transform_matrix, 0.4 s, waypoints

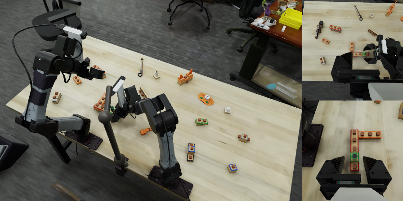R 192 190 41, -7 78 -63, 100 7 -1, 66. L 172 248 337, 69 0 -73, 0 -100 0, 93. Camera -382 -345 1064, 56 29 -78, 47 -88 0
right matrix: -0.037 0.997 -0.065 0.192 0.625 0.074 0.777 0.190 0.780 -0.012 -0.626 0.041; gripper: 0.066
left matrix: 0.726 0.002 0.687 0.172 0.002 -1.000 0.001 0.248 0.687 0.001 -0.726 0.337; gripper: 0.093

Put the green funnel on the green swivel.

right matrix: -0.041 0.997 -0.064 0.193 0.601 0.076 0.795 0.202 0.798 -0.006 -0.603 0.036; gripper: 0.065
